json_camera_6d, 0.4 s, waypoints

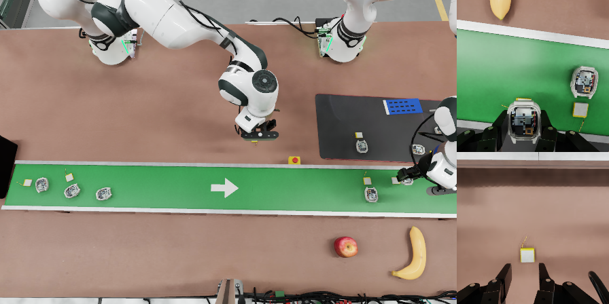R 107 -76 1064, 2 33 94, -100 2 1, 38. L 599 86 918, -1 35 94, -99 10 -5, 42. Camera 1055, -2 -33 -94
{"right": {"position": [0.107, -0.076, 1.064], "rotation": [0.015, 0.943, -0.332, -1.000, 0.020, 0.012], "gripper": 0.038}, "left": {"position": [0.599, 0.086, 0.918], "rotation": [0.112, 0.930, -0.350, -0.994, 0.100, -0.051], "gripper": 0.042}}

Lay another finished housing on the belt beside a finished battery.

{"right": {"position": [0.106, -0.076, 1.064], "rotation": [0.014, 0.941, -0.337, -1.000, 0.019, 0.012], "gripper": 0.038}, "left": {"position": [0.606, 0.153, 0.930], "rotation": [0.032, 0.942, -0.335, -0.999, 0.037, 0.008], "gripper": 0.001}}
